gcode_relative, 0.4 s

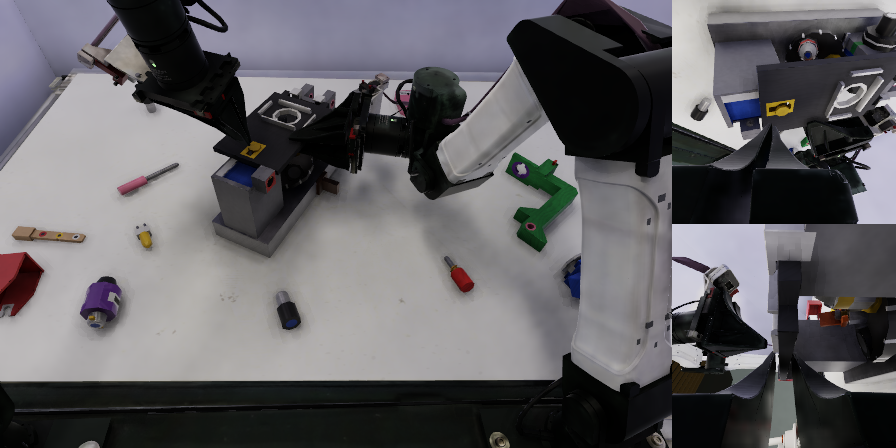R 366 1 136, 20 98 0, 1 0 -100, 16. L 325 81 175, 22 -12 -97, 88 -41 25, 0. Camera -85 -25 483, 64 -4 -76, -3 -100 3

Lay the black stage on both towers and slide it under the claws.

T1 G91 G1 X0.0 Y0.0 Z0.0 A0.0 B0.0 C0.0 S15.1
T2 G91 G1 X21.0 Y-11.8 Z3.8
